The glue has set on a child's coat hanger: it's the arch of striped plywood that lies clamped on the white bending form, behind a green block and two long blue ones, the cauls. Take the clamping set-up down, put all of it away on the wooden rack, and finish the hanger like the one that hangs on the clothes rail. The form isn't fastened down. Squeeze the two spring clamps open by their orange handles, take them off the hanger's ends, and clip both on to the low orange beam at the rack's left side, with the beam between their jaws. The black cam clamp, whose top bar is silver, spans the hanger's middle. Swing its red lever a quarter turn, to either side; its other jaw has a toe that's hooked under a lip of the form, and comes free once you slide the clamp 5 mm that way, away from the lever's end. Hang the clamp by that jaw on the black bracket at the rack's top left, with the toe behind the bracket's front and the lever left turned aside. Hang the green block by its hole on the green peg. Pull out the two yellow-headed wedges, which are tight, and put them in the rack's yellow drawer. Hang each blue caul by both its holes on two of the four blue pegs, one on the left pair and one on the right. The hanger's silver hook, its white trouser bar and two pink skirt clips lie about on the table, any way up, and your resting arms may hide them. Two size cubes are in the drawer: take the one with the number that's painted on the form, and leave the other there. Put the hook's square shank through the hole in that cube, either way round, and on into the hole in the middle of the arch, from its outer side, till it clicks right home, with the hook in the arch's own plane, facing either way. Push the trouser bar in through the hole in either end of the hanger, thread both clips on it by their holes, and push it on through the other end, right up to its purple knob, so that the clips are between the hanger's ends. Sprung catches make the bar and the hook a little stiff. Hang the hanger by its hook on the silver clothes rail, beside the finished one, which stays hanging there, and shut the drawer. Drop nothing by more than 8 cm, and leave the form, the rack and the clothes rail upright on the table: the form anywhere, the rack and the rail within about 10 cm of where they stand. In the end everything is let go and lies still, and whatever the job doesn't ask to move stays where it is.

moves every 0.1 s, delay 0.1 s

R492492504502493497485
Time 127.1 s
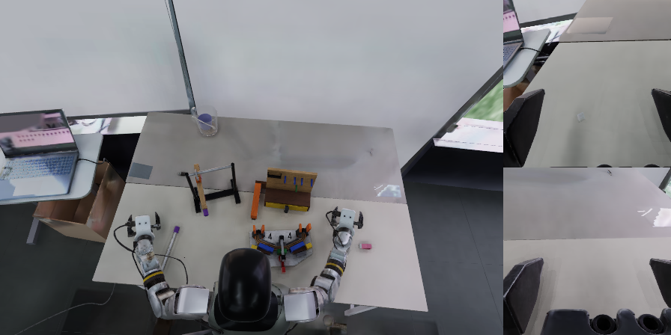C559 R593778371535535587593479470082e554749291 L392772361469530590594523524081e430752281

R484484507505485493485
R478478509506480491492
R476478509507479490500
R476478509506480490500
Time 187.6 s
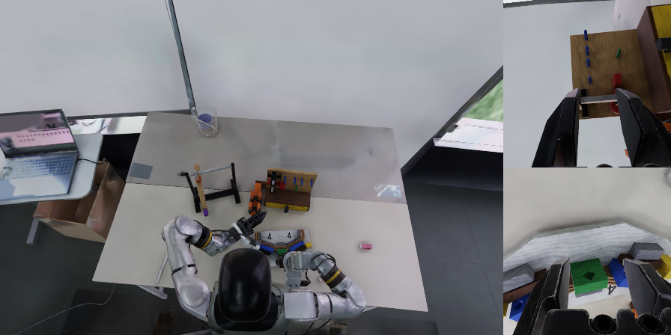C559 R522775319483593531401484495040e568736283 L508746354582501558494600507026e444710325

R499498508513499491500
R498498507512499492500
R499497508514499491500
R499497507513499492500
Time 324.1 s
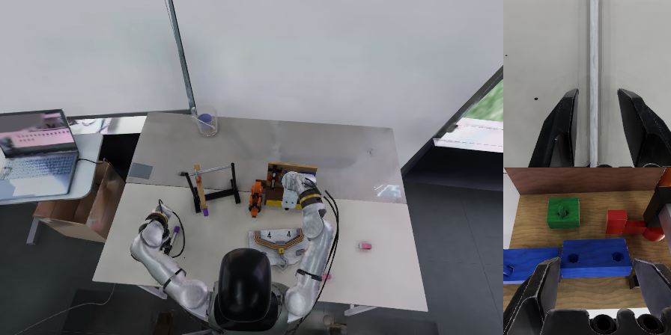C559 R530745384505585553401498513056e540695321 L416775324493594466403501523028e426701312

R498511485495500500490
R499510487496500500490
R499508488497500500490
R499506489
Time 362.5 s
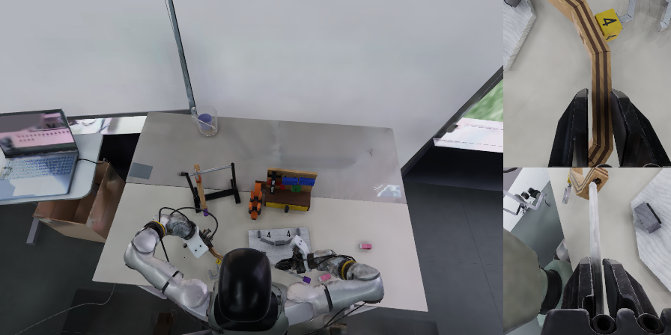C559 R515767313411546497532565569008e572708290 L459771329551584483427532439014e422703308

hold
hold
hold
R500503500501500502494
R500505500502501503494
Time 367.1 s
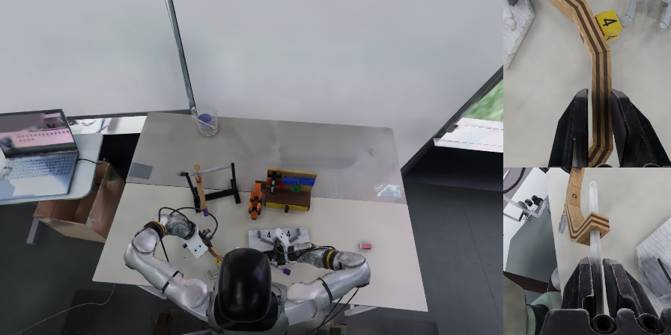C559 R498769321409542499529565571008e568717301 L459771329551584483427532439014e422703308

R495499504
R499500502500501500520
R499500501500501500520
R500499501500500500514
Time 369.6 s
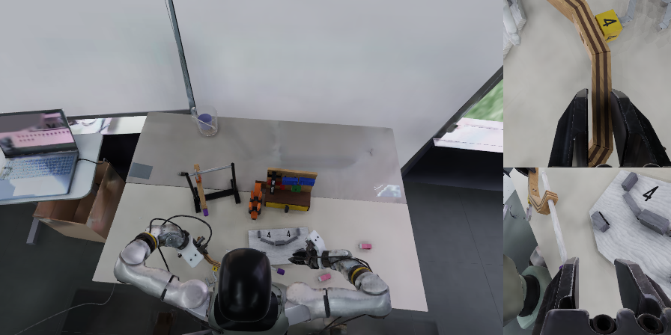C559 R533762318423560522558550565047e571698277 L453770319554584492437534430014e416701294

R540510486502514484518 L475501486501482499490
R539510486503514484500 L475501489500481499490
R539510486503514484500 L484501492499489499490
R540510486502514484500 L494502495499496500490
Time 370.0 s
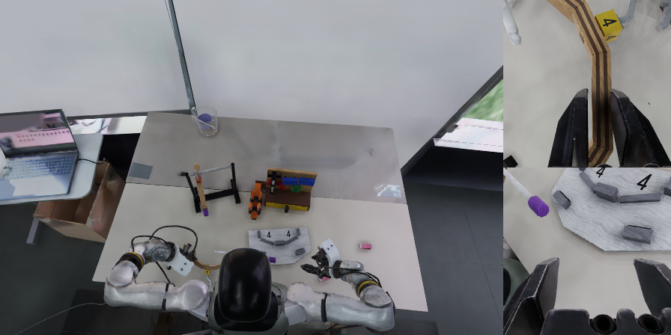C559 R546764315439571535574536556057e569694272 L445769317555583505453536419014e414701284

R541511486502515484500e493488496 L500502497
R541511485502514484500e495489500 L501502497
R528506492502509489500 L501502497
R525503496504508489500 L501502497
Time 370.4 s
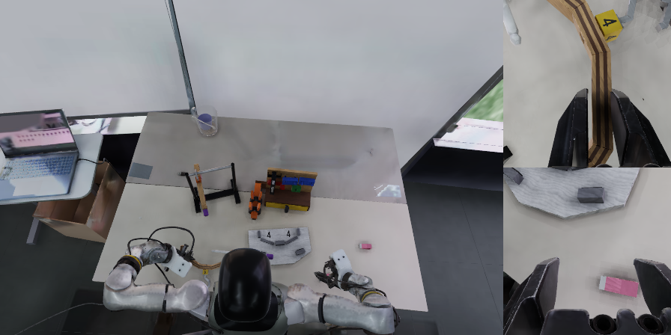C559 R558767312457578546587521545057e568691269 L445769317555583505453536419014e413701283

R525508489501511489500 L501502497
R524509487500511489500 L500501498
R512511488500508491500
R503512489499506493500
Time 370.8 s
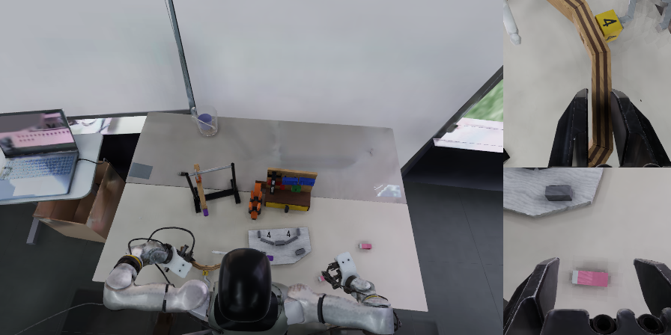C559 R564768311471580553593509537057e567691269 L445770316555583504452535419014e413701283

R497513489498505494500
R496512489498505496500
R497511489497504496500e502502508
R497511489497504496500e503502509
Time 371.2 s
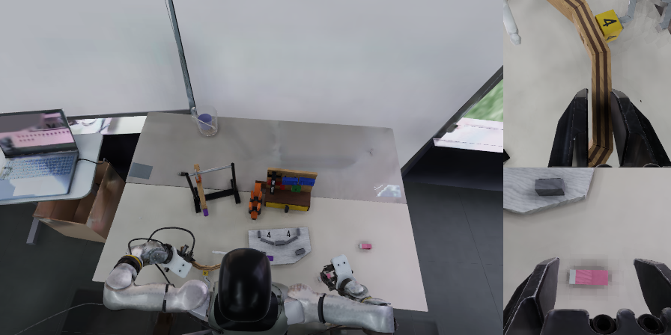C559 R562771310478581554595504532057e568691270 L445770316555583504452535419014e413701283

R497509492499503496500
R497506497501502497500
R499505493499502498500
R501505490497502499500
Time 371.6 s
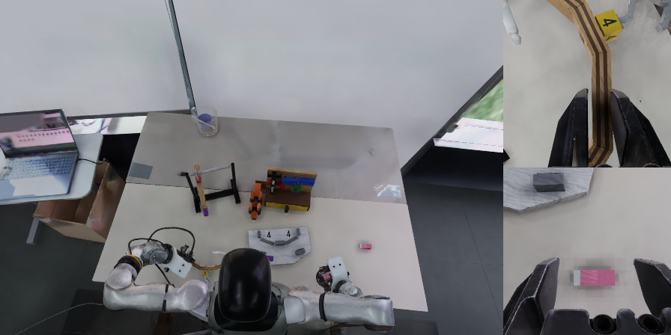C559 R560773310482581556595500530057e569692272 L445770316555583504452535419014e413701283

R502504490496501499500
R503504490496501499500
R503504490496501499500
R503504490497501499500
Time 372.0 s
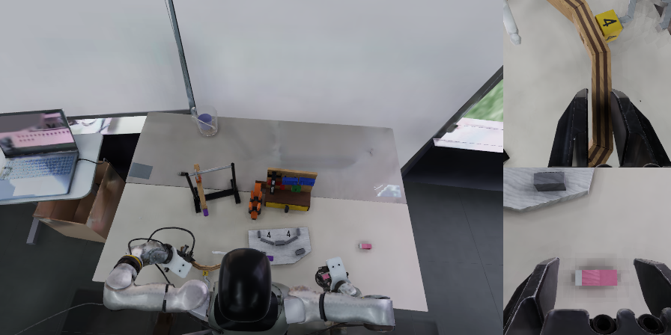C559 R560773309482581555596501530057e569692272 L445770316555583504452535419014e413701283

R503503492
R502502495
R501501498
hold
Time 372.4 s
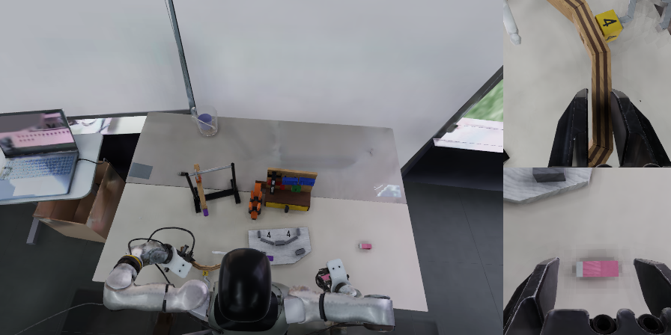C559 R561774308483582554596501529057e569693272 L445770316555583504452535419014e413701283

hold
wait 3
R501509500
R502516500
R503516501500501499500
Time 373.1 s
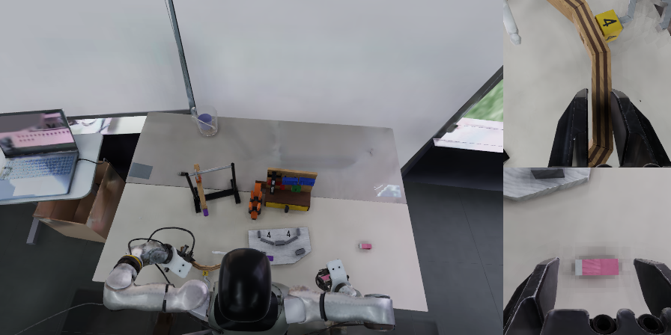C559 R561777308482582554596501530057e570694273 L445770316555583504452535419014e413701283

R504513501
R502511500
R500510500
R500506500
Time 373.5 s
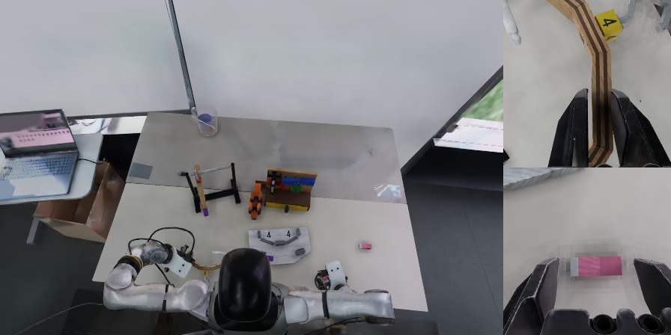C559 R561781308484583554596500529057e572699276 L445770316555583504452535419014e413701283

R500506500
R500507500
R500508500
R500508500
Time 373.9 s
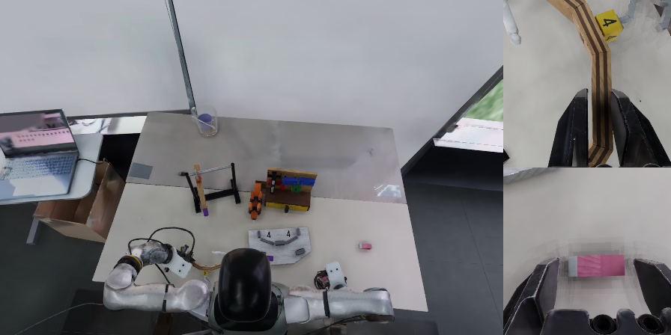C559 R561784308484583554596500529057e573702277 L445770316555583504452535419014e413701283

R500506500
R500503500
hold
hold
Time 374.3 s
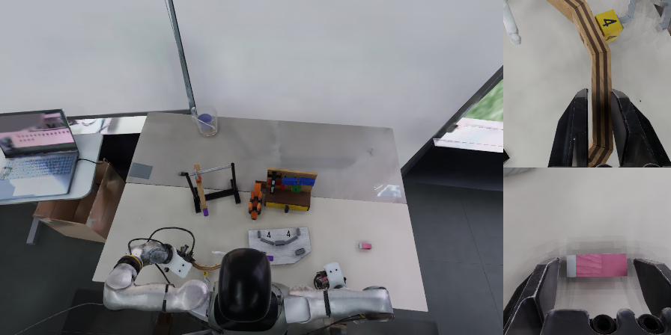C559 R562785308484583554596499529057e573703278 L445770316555583504452535419014e413701283

hold
hold
R500500500500500501460
R500500500500500501460
R500500500500500500460
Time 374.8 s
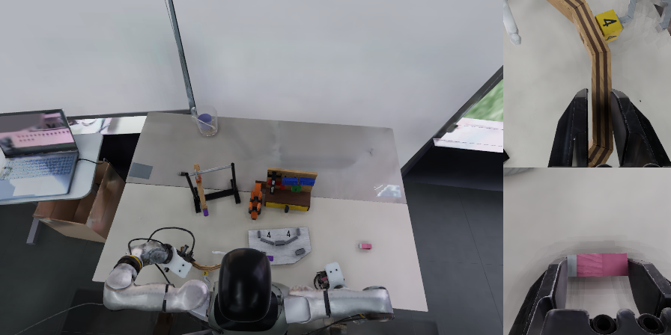C559 R562785308484582554596500529043e573703278 L445770316555583504452535419014e413701283

R500500500499500500460
R500500500499500500460
hold
R500489500
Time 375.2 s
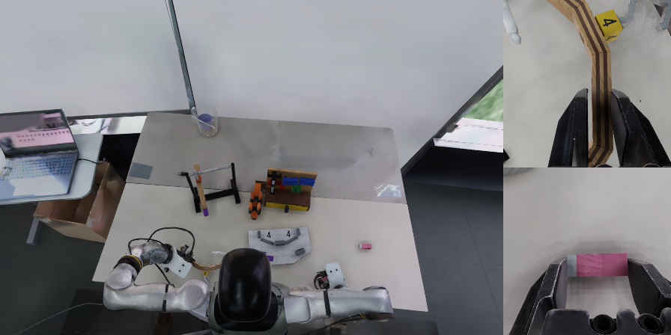C559 R562785308484583554596500529043e572701277 L445770316555583504452535419014e413701283

R500477500
R488474510500494502490
R475478520499488505490
R476487519498489504490
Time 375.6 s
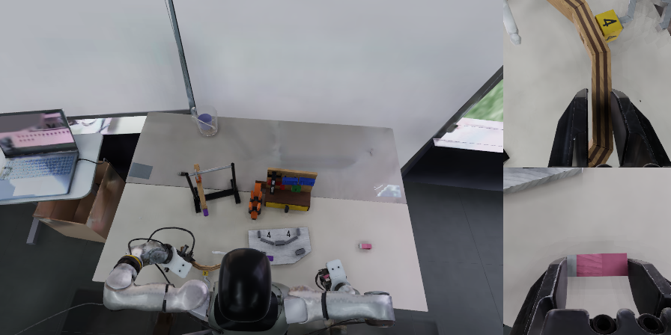C559 R559777311480583553594501534043e571696274 L445770316555583504452535419014e413701283

R477489521497488504490
R474490524497486504490
R475490525498487504490
R472492524498486504490
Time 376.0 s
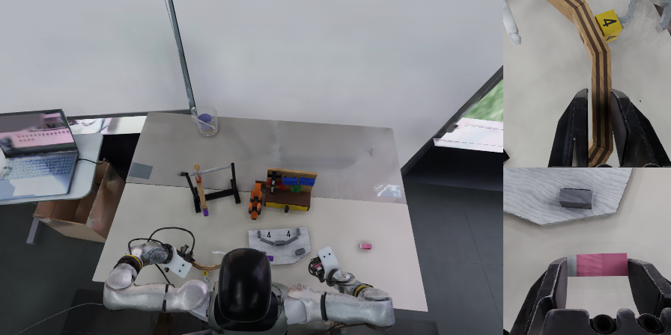C559 R551774318469583546588507547043e570695275 L445770316555583504452535419014e413701283

R469492526499485504490
R470491526499486503490
R470492524499487503490
R468494523499487503490
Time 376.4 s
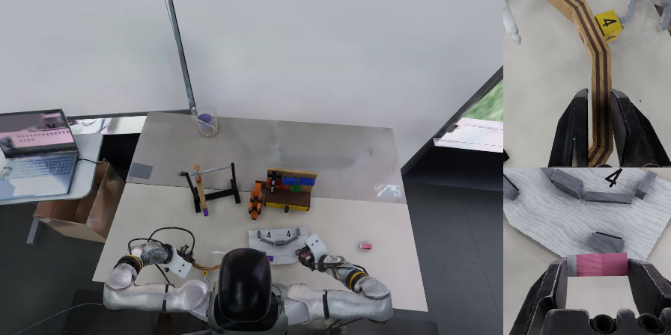C559 R540773326457583536578514561043e572700280 L445770316555583504452535419014e413701283

R465494524500486503490
R465493523500487502490
R464492522500488503490
R463491522500488503490
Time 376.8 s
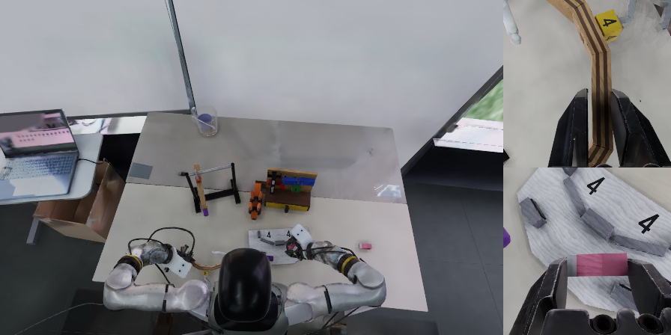C559 R526773332448582525566519573043e572705289 L445770316555583504452535419014e413701283

R477492517501493502490
R476490516501494502490
R470488517500493503490
R459485520500490504490e485514530
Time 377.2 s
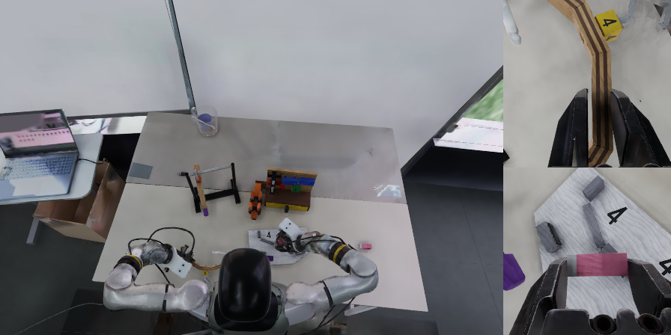C559 R516772335444581517557523579043e569710298 L445770316555583504452535419014e413701283

R461484519499491504490e482513529
R460481518499491505490
R460479518500491505490
R458478515499492505490
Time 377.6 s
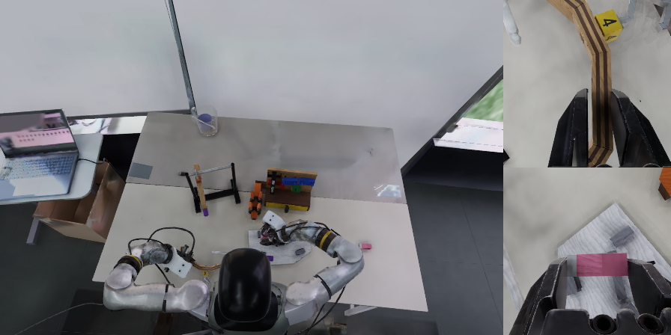C559 R502770339439579505546529584043e562714309 L445770316555583504452535419014e413701283

R458477513497492505490
R458476511496492505490
R473481510499495504490
R472481506498495504490
